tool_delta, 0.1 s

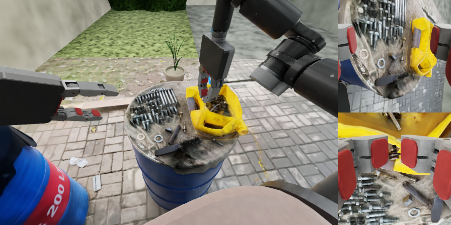R 162 446 507, 2 100 2, 26 2 -96, 15. L -229 355 384, 55 61 57, 65 -74 17, 106. Base. Head -24 47. Camera 572, -1 72 69, 100 1 0

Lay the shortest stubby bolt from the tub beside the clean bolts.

R490501497501500511499 L500500500500500500500 E501500
